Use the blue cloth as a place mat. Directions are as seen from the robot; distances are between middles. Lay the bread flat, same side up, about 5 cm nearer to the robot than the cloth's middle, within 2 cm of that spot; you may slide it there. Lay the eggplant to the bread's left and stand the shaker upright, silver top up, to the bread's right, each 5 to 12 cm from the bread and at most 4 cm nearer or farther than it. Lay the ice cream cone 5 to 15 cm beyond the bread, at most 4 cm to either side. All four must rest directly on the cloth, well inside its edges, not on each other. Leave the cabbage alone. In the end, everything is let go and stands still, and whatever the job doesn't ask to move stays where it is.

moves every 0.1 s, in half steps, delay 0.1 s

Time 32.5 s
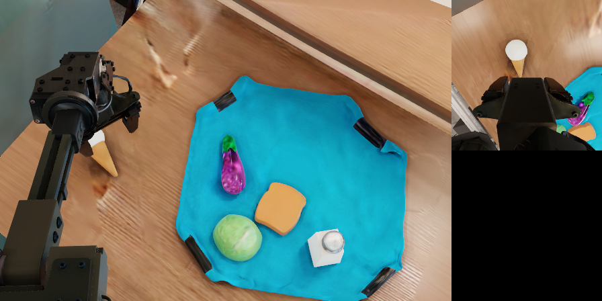C567 R458671329498600501417499444056

R467510513500492498500
R471508511500492498500
R479506510500494498500
R485508507
R488510505502496498500
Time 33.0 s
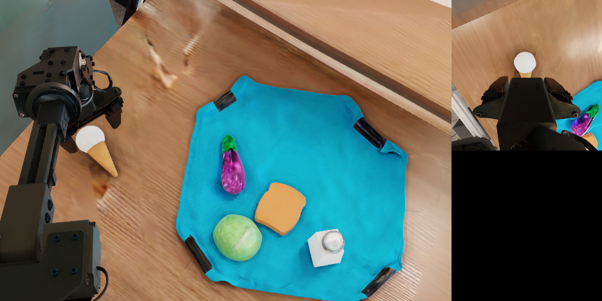C567 R452674331498600500419498442056

R490512503
R490514503
R490514503500496496500
R494510501
R496504498
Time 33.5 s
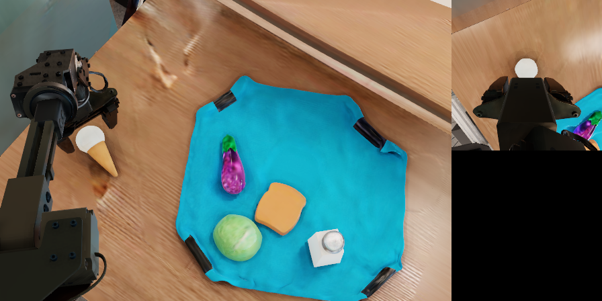C567 R450677332498600500419499441056

hold
hold
hold
R498512500
R496526498
R498536496
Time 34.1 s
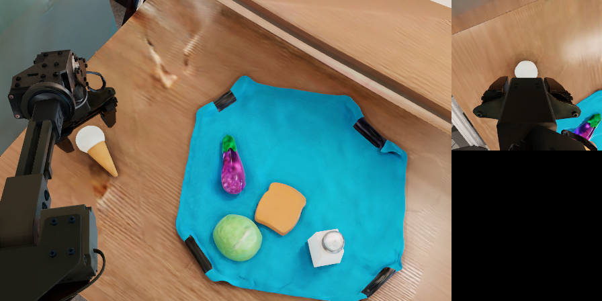C567 R450678333499600502420501440056

R499542494
R501538494
R500532496
R500522496
R500516496
